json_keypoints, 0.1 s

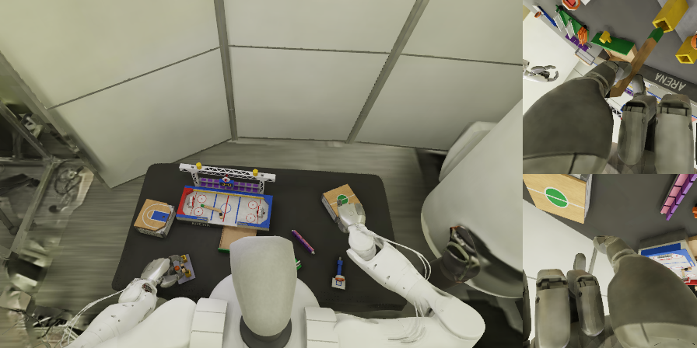R 466 -282 217, 50 -5 -87, -86 8 -50, 21, tips -48 -76 196, -44 -102 195, -28 -73 99, -8 -77 94, 10 -84 84. L 236 315 116, 29 -57 -77, 90 44 0, 8, tips -44 85 189, -44 100 187, -28 77 99, -7 79 94, 11 85 83. Camera -85 15 1320, 54 2 -84, 7 -100 2
{"right": {"points": [406.3, -275.8, 320.6, 483.6, -283.9, 226.9, 448.5, -280.5, 206.5], "thumb": [-48.0, -75.5, 195.7], "index": [-44.1, -102.1, 195.1], "middle": [-28.3, -73.2, 99.3], "ring": [-8.2, -77.1, 94.1], "little": [10.2, -84.5, 84.1]}, "left": {"points": [201.3, 383.9, 207.5, 248.2, 321.1, 115.6, 223.4, 308.8, 115.5], "thumb": [-43.7, 84.6, 189.1], "index": [-43.8, 99.5, 187.4], "middle": [-28.2, 76.7, 99.1], "ring": [-7.4, 79.1, 94.0], "little": [11.2, 85.4, 83.4]}}

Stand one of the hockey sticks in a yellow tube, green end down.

{"right": {"points": [406.2, -275.9, 320.6, 484.5, -284.0, 227.6, 447.7, -280.4, 206.1], "thumb": [-47.6, -76.3, 195.3], "index": [-43.8, -101.4, 194.8]}, "left": {"points": [202.6, 385.7, 206.2, 245.8, 320.1, 114.9, 227.8, 311.4, 114.8], "index": [-43.7, 99.4, 187.3], "ring": [-7.5, 79.2, 93.9]}}
